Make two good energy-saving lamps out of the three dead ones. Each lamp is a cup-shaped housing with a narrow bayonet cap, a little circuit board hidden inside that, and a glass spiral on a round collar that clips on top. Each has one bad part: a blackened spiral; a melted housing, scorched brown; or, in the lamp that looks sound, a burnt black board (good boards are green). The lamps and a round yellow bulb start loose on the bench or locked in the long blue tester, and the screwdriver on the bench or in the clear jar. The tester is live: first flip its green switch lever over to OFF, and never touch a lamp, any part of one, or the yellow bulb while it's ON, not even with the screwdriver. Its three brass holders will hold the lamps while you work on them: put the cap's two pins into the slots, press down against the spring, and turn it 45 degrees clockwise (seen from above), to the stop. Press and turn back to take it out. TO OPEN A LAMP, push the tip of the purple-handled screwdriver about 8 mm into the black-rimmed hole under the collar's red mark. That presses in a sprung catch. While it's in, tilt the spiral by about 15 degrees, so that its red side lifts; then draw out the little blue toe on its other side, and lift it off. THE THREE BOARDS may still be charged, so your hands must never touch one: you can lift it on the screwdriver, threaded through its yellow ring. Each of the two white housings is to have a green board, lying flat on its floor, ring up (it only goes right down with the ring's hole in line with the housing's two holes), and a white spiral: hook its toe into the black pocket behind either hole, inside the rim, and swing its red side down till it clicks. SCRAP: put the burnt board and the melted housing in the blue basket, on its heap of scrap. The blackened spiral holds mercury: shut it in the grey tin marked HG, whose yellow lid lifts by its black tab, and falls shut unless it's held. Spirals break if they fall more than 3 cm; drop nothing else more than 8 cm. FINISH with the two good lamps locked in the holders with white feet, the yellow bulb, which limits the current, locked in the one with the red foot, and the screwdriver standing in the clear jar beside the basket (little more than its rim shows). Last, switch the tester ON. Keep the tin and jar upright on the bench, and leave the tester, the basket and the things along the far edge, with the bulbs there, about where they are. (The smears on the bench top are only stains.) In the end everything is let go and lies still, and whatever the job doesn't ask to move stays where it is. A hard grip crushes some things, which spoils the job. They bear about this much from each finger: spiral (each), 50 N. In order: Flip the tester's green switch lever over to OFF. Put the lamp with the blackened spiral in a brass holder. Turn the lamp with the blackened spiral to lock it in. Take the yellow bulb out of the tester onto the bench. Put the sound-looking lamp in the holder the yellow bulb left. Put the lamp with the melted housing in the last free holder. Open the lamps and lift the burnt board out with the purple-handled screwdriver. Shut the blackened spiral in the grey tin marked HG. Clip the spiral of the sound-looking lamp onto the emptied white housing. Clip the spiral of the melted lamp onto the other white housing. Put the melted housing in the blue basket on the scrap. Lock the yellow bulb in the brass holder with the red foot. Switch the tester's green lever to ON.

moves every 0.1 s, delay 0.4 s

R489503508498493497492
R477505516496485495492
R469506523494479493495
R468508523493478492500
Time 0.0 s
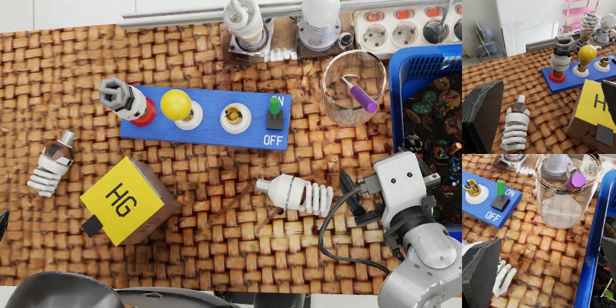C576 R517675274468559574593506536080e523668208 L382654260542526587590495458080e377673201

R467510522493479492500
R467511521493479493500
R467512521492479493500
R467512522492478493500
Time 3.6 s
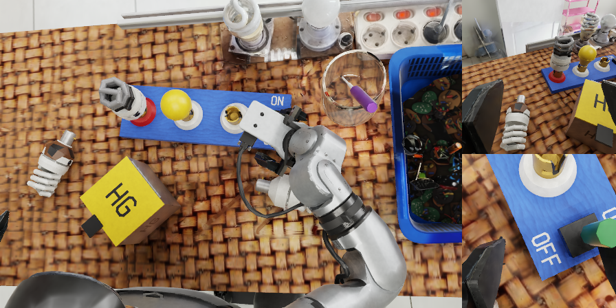C576 R477705290452583529550499586073e517667237 L382654260542526587590495458080e377673201

R493496499500498502500
R493496499500498502500
R493496500501497502500
R493496500501497502500
R496495506501497502500
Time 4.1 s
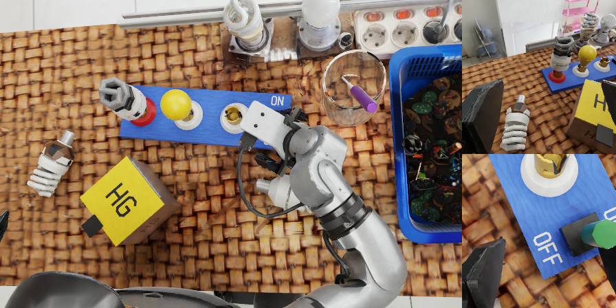C576 R477705289451583528550500586073e517667237 L382654260542526587590495458080e377673201

R500495512501498502500
R495494514
R491493515
R494495511
R498497503
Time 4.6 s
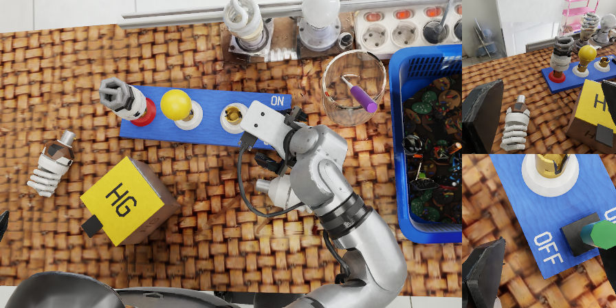C576 R477705289450582527549501587073e516667237 L382654260542526587590495458080e377673201

R500497498
R499496497
R499496496
R499497495
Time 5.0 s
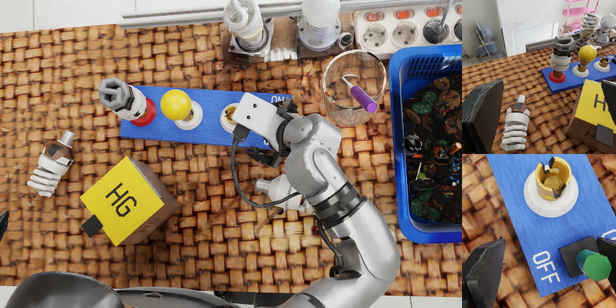C576 R474704292447581525547503588073e515667240 L382654260542526587590495458080e377673201

R499497494
R499498493
R500498496
R501498499
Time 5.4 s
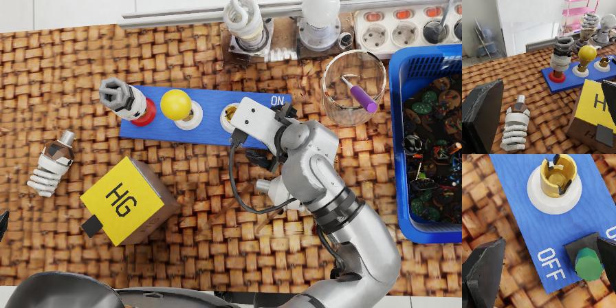C576 R473703290449582527548501588073e515667239 L382654260542526587590495458080e377673201

hold
hold
hold
hold
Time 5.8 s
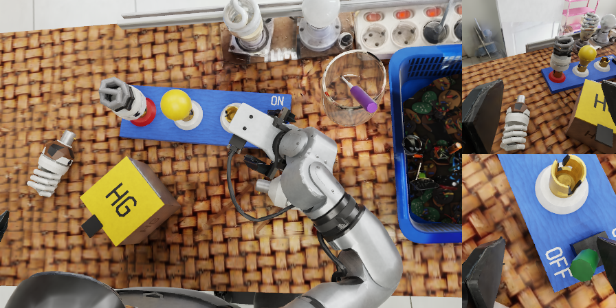C576 R473703288449581528548500588073e516668238 L382654260542526587590495458080e377673201

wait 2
R506491504
R510482508
R514473505503501504500
R516467502507503508500
R512473499511504514500
R507480500514504517500
R503487504512503512500
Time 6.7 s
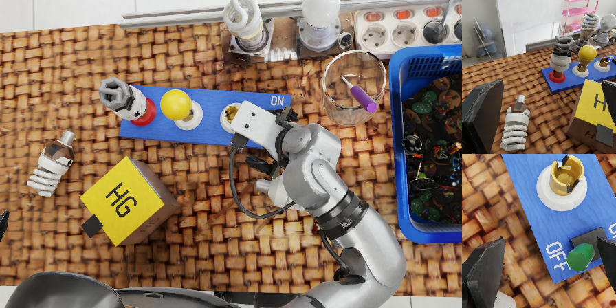C576 R475700288448582526547503588073e517666238 L382654260542526587590495458080e377673201

R503486506513503511500
R503488504513503512500
R504492502511503511500
R504490503512503512500
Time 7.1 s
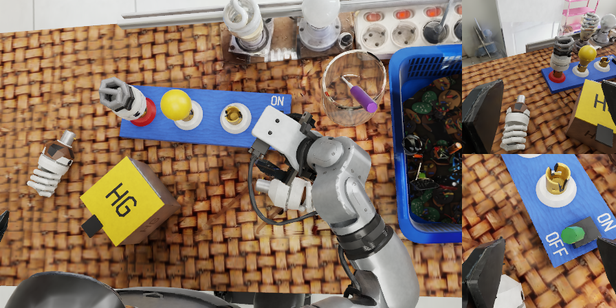C576 R479695285439573531551505586073e520667231 L382654260542526587590495458080e377673201

R505491501512504513500
R504493500510504512500
R504493503508503506500
R502495504505502502500
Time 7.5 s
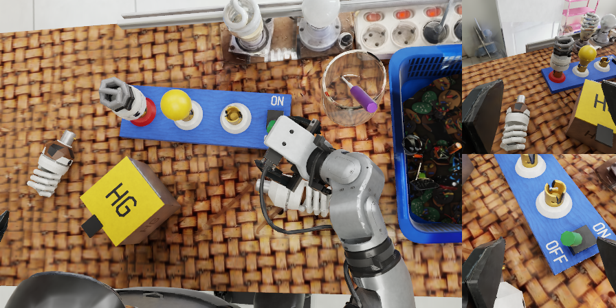C576 R479692285430558541553503585073e519672222 L382654260542526587590495458080e377673201

R502498503
R501499502
R501499503
R501500502
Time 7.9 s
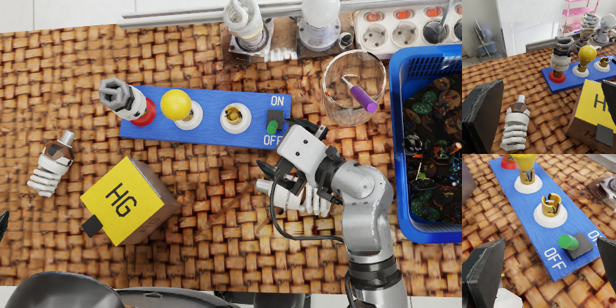C576 R480690284425546548555502583073e518675217 L382654260542526587590495458080e377673201

hold
hold
hold
hold
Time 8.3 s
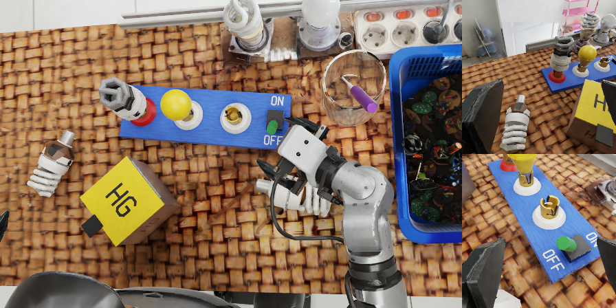C576 R480690285425545549555502583073e517675217 L382654260542526587590495458080e377673201

Le500500500
L501500502500501500500e500501502
L503500503501502499500e500502504
L505501506501504499500e500503506
L507501508501505499500e500503507
L509502509501506499500e500503509
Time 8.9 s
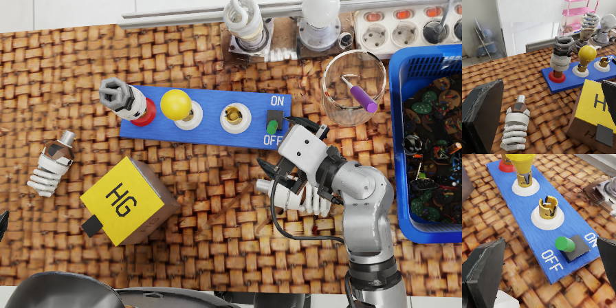C576 R480690285425545549556501583073e517675217 L382654260542526587590495457080e377673201

L512501511502508498500e500504511
L514501513502509499500e500504514
L516501514502510498500e500505516
L519501515503512499500e500505518
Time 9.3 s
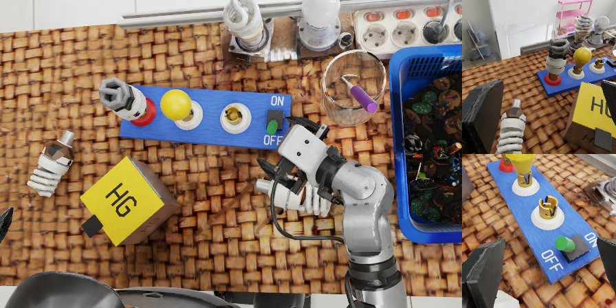C576 R480690285425545549556501583073e517675217 L384655262547524585588493453080e377674203

L521501516503513499500e501504519
L524500517503514500500e501504521
L527500517503515500500e501503522
L531499517504516501500e502502524
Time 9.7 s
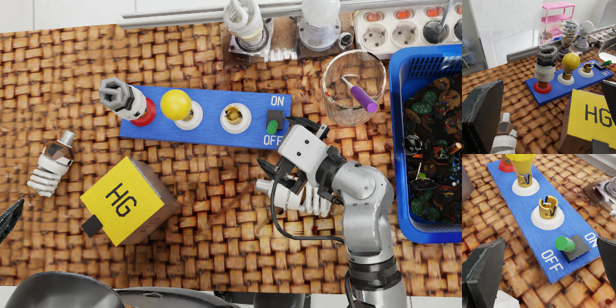C576 R480690285425545549556501583073e517675217 L389655266557520580582492443080e377676208

L533498516504517501500e503501525
L536497515505518502500e503500527
L538497514505519503500e504498528
L541496512506519505500e504497529
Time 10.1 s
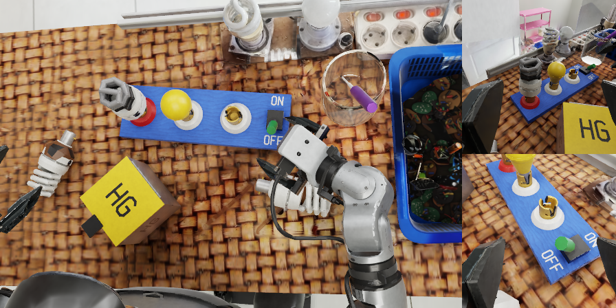C576 R480690285425545549556501583073e517675217 L397654272570515569571494430080e377677216

L543496510506520506500e505495530
L545496508506520507500e506493530
L546497505507520508500e507491530
L547498502508520509500e507489529
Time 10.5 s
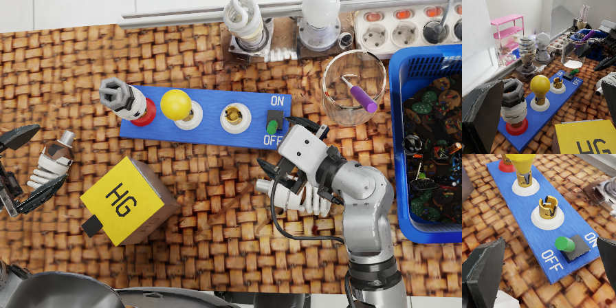C576 R480690285425545549556501583073e517675217 L410653277584513553554499416080e379677225

L547499499508521511500e508487529
L547500497509521512500e509484530
L545502495509520514500e509482529
L543505492510519515500e510481526
